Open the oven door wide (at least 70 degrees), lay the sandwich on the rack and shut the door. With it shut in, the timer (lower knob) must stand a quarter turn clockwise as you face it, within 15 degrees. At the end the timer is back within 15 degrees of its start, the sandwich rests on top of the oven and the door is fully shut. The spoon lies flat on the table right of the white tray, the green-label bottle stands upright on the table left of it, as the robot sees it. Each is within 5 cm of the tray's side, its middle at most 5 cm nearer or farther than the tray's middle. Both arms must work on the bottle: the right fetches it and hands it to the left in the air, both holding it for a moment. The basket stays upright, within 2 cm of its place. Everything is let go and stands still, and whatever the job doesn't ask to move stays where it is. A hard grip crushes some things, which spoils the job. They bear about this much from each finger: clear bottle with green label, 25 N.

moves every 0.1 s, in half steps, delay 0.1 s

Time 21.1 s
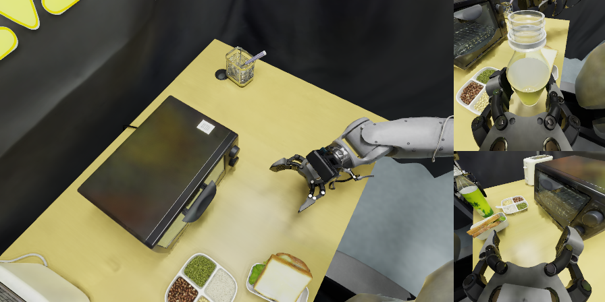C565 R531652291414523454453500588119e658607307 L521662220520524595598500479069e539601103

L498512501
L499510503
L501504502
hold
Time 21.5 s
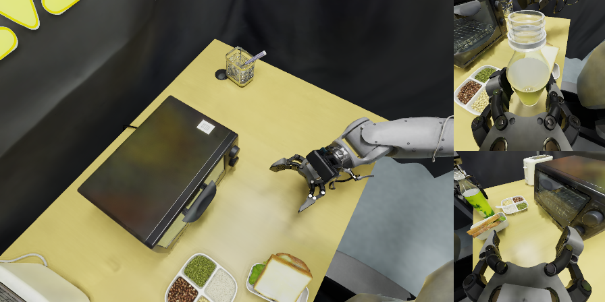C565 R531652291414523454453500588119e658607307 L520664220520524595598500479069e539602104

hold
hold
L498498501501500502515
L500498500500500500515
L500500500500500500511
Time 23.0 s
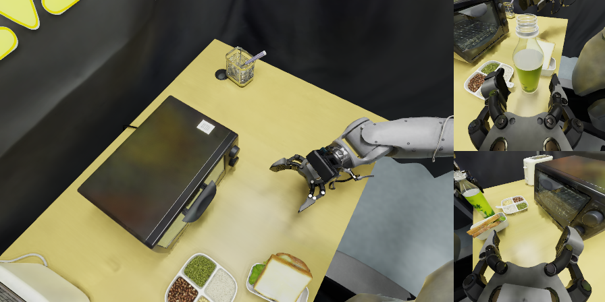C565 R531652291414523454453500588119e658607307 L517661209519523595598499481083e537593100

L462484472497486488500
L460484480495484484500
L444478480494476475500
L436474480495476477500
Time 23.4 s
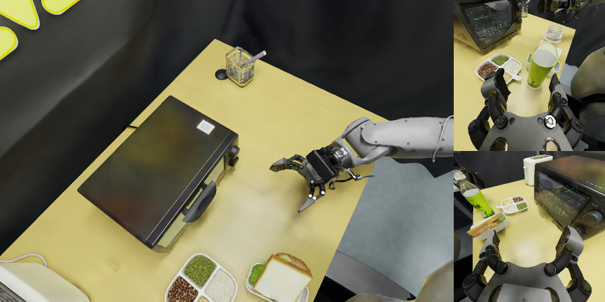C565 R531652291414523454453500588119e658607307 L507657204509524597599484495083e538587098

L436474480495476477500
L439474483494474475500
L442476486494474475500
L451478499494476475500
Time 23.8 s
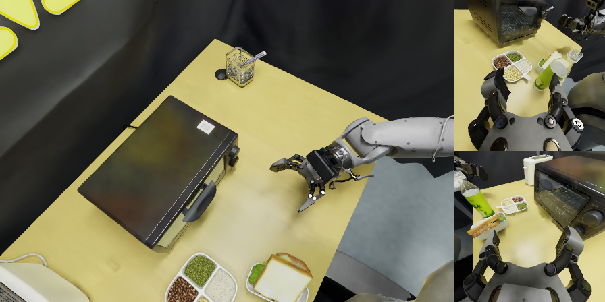C565 R531652291414523454453500588119e658607307 L494651200494527596593466515083e539583096

L455482511494476475500
L466484530494476475500
L474488542494476475500
L487490559497476476500
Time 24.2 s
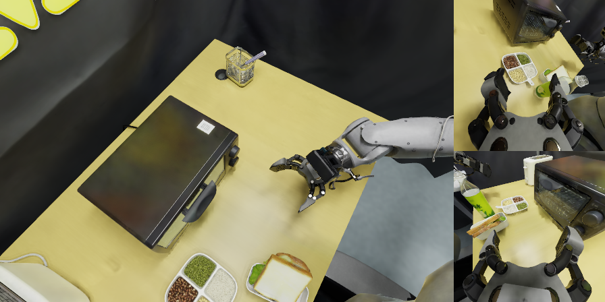C565 R531652291414523454453500588119e658607307 L484649203481534592580451535083e536580096

L493492570497476476500
L499492575498478473500
L495492578498478473500
L501492551501490486500
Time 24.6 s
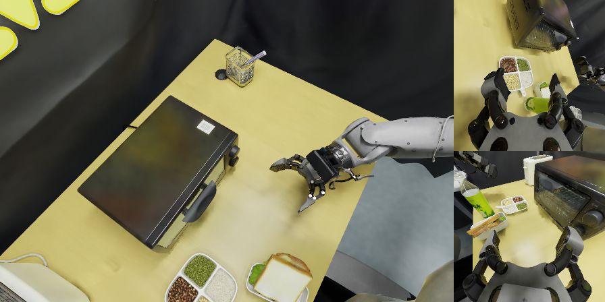C565 R531652291414523454453500588119e658607307 L481649216470543585560439552083e529584098

L501488551502490487500
L492498561496478479500
L501488551501488486500
L500486554502488485500
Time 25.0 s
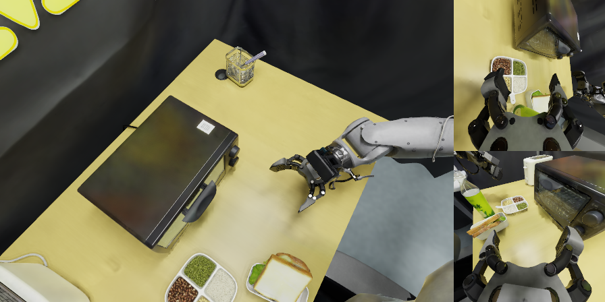C565 R531652291414523454453500588119e658607307 L480648227465548580545434559083e524595103

L491498562498478478500
L499486552503488486500
L500484554502488487500
L498498562495478477500
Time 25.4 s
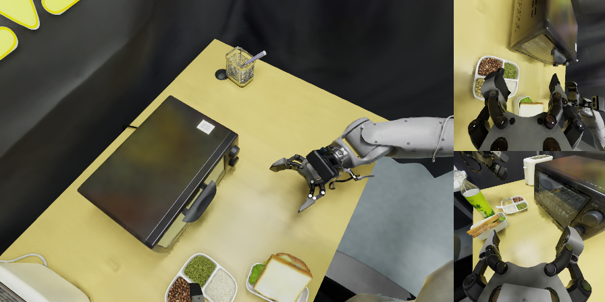C565 R531652291414523454453500588119e658607307 L478648236462554575530430565083e523609113

L506490580501476474500
L510490578501476474500
L516478577509486483500
L510494548501486486500
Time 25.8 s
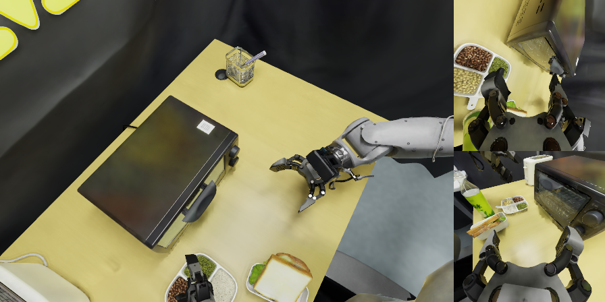C565 R531652291414523454453500588119e658607307 L479647249460562567505428569083e521624130

L510510540490480480500e343440550
L509520546482472474500e348446585
L515520559481466469500e394480622
L511518542482474478500e423482598
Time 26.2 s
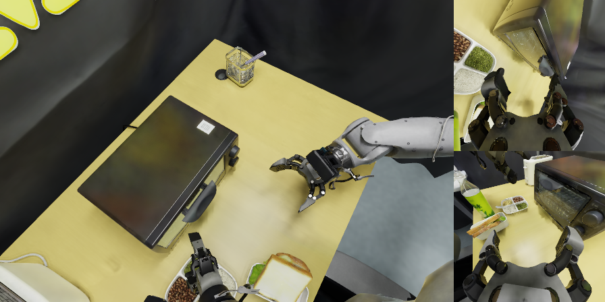C565 R531652291414523454453500588119e658607307 L482646259460566564489427567083e506621140

L519512547485478479500e460502604
L517502551491482482500e490516595
L515498547497486483500
L506500525499490491500
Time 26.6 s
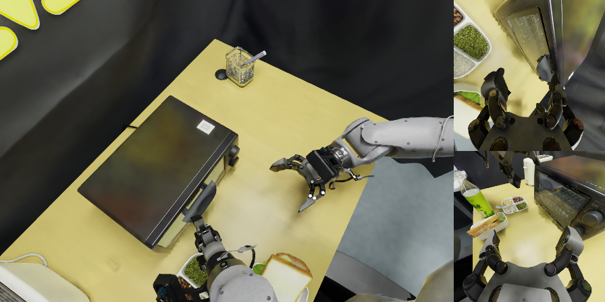C565 R531652291414523454453500588119e658607307 L485648268462576552467436570083e499622158

L502498520500492493500e480486529
L504500519498490492500e469478530
L502498520497494495500
L504500519499496494500
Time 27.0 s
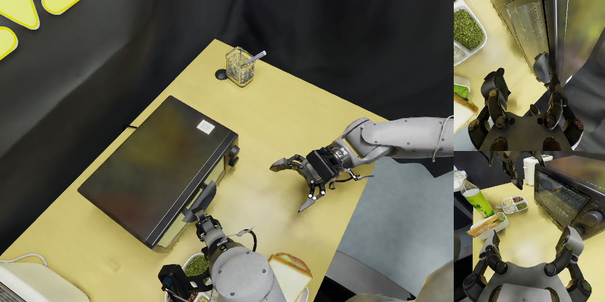C565 R531652291414523454453500588119e658607307 L486648272464579549459439568083e497621165

L504502514499494494500e477480521
L504500514500494496500e470472520
L498498513499496498500
L500502512498494497500
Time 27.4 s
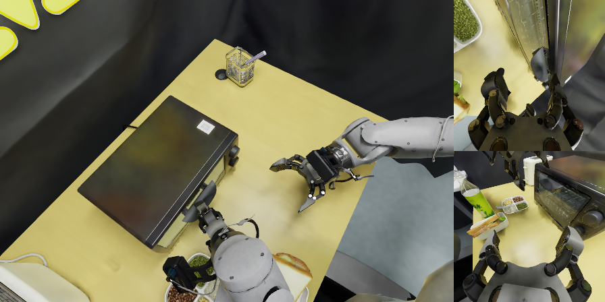C565 R531652291414523454453500588119e658607307 L487648275465581547454441566083e494618169

L502502508e485482514
Le481482504
L496500498
hold
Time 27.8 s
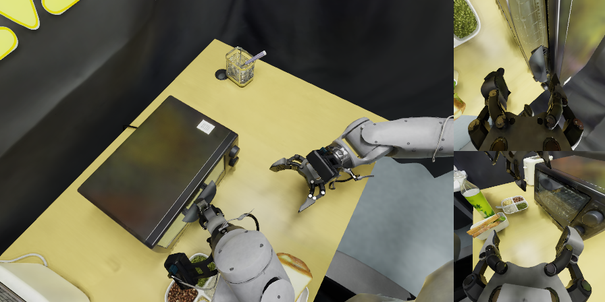C565 R531652291414523454453500588119e658607307 L487648277465582546452442566083e492616172

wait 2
L495524510
L487548522
L489548516e489488509
L493536511e485484507
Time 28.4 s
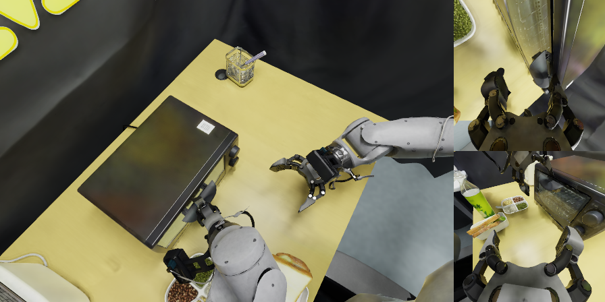C565 R531652291414523454453500588119e658607307 L486654279465582546451442565083e492616172

L510520494
L532518476
L548522467
L550526467
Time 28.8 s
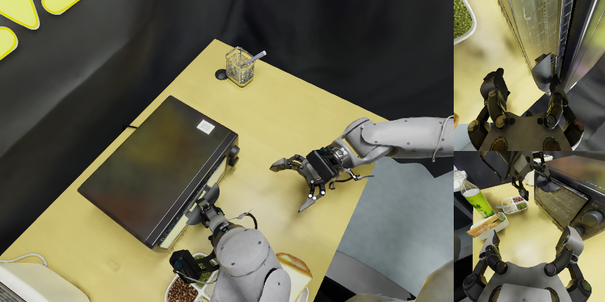C565 R531652291414523454453500588119e658607307 L488657278464581547451441564085e492616171

L552532466
L553536463
L537488476
L521436488
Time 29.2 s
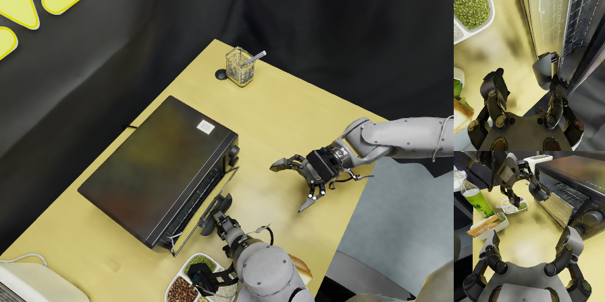C565 R531652291414523454453500588119e658607307 L497660272465581546451442565085e493618168

L473406525
L442408551e452442548
L451444534e462454530
L478476513
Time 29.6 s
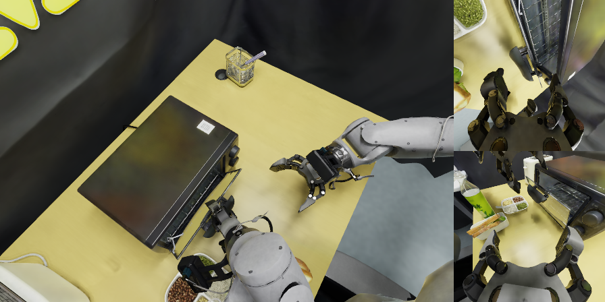C565 R531652291414523454453500588119e658607307 L493646276466582546451443566085e489613173

hold
hold
hold
L487498506500500500460
L477494512500500500460
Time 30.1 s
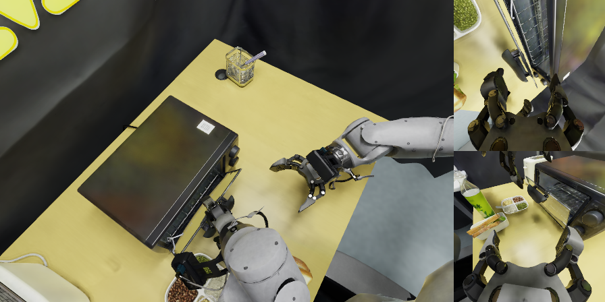C565 R531652291414523454453500588119e658607307 L491644277465582546451442566078e487610174

L467494515500500500460e475466506
L464498517500500500460e471460506
L462514511499500503460
L473528509501500502475
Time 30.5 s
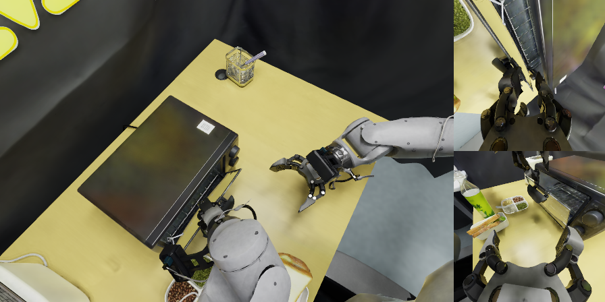C565 R531652291414523454453500588119e658607307 L485644280466582546452443566016e484606175

L481542504498500501494
L486548499e498498497
L510542478496512498500e492492472
L530534456495524499500
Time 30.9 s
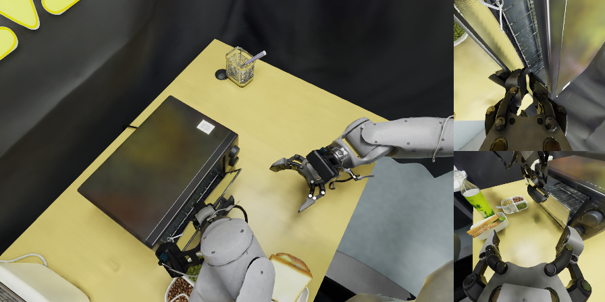C565 R531652291414523454453500588119e658607307 L483652281467582547453443567000e484606174

L526524461496520500500
L525528464493522500500
L526528461492530498500
L522532456492532498500
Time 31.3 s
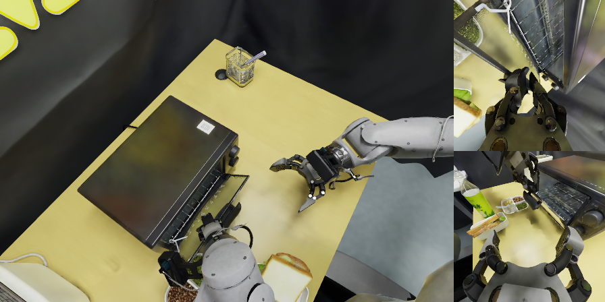C565 R531652291414523454453500588119e658607307 L488656274476584549465445576000e482603166

L518532456492532498500e480460463
L517536459492532498500e480454470
L511536461491534501500
L511548456493530500500
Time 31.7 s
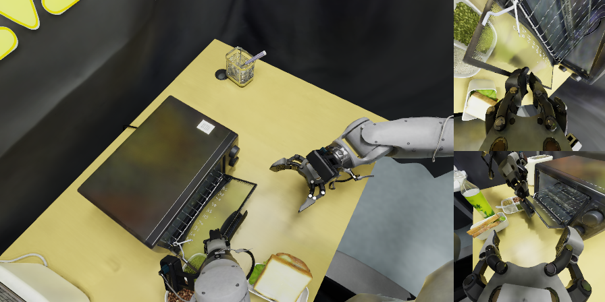C565 R531652291414523454453500588119e658607307 L493663267490586550484449585000e479597158

L509558453493526500500
L504542465493514500500e490474492
R505506469510494494500 L502536473e492482495
R509510441520488486500 L500544472498504501500
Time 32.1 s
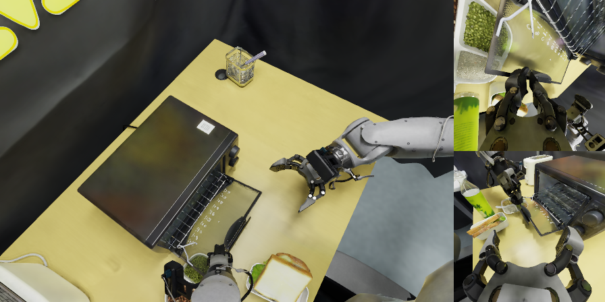C565 R531652290415525454453499588119e658607307 L495671260498588548497452588000e478593155

R508504444514488489500 L501542471
R510504443516486488500 L500524481
R511510433522484482500 L501506495
R506498445515486491500 L501502497
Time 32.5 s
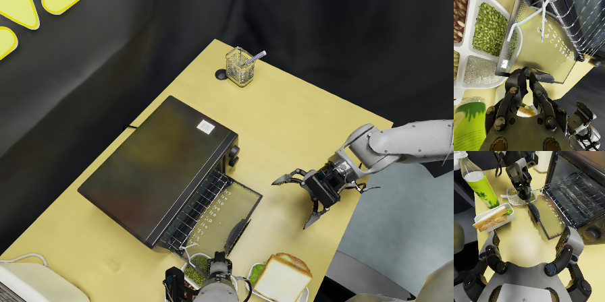C565 R533655279423541452445493583119e658605309 L495677256499588547498453588000e478592153

R504496456512488493500 L493476485
R506506456516488488500 L486450473503500501500e494460466
R503500451515488491500 L482438478e492454463
R501500455515488491500 L477438481505498501500
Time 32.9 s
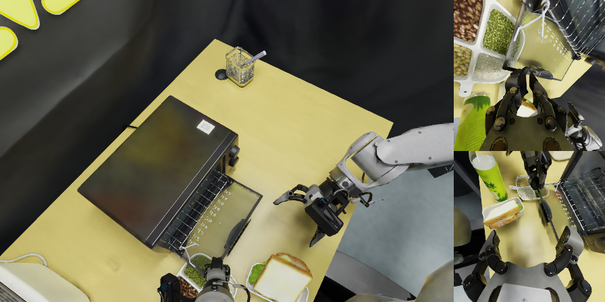C565 R535656269431553451437489577119e655606311 L493671252498588547498452588000e477588149

R501502455516486488500 L471436483507498500500
R498498459515488491500 L466438486508496502500
R496496463515488491500 L465438488511496503500
R500500465516486488500 L467436487510498501500
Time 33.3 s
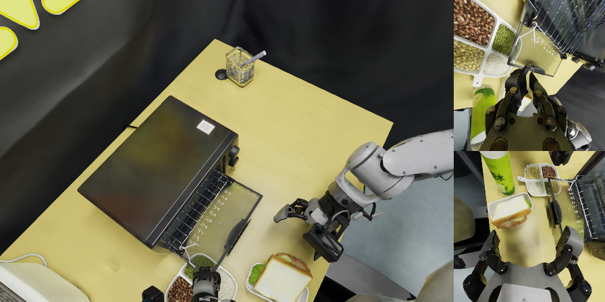C565 R537659262441566453429487569119e650612310 L488660248497586551496449586000e478581140

R496498467515486491500 L463438489508498502500
R494498471515488491500 L463436489511496503500
R495498473515488491500 L463434489511496503500
R495496473514486492500 L463438489509496504500
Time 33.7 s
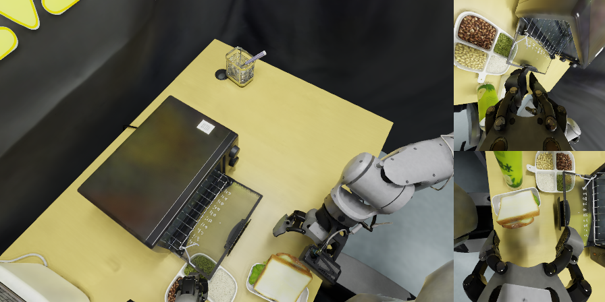C565 R537660257453577457422486561119e641620309 L481648245496582557494443582000e481575132

R495498477515486491500 L465436488511498503500
R493500481517488490500 L467438487510498501500
R493500481514488492500 L465442488508496502500
R492498486507492496500e455498522 L478462495505498501500
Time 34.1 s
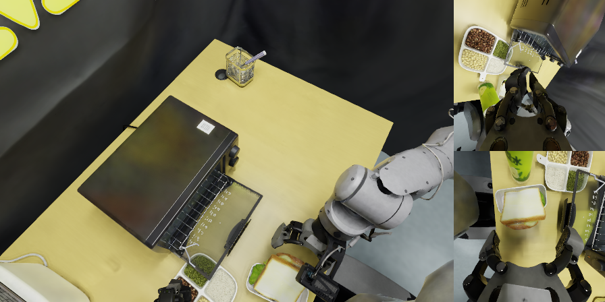C565 R538661253464586464416486552119e630626308 L474636243495579562493438578000e484571126

R495500491507494496500e457488533 L484468496505498501500
R499504498510494494500 L485468495
R498502497509494495500 L482468494504498502500
R496500493507494496500e464488522 L486474497505498501500
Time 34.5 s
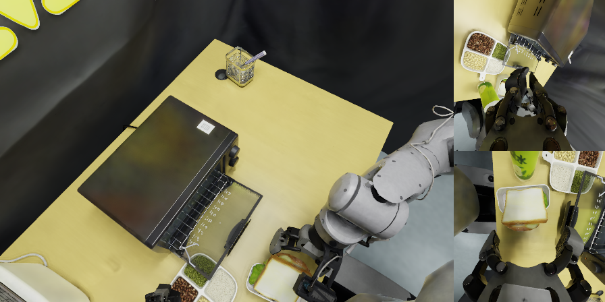C565 R538662252469589467413487547119e622625312 L471630241493577564492436576000e486569123

R497500495505496497500e465480531 L489478497
R498500501506496499500 L490480499
R500502500505496497500 L490482499504500502500
Re473482521 L490482499
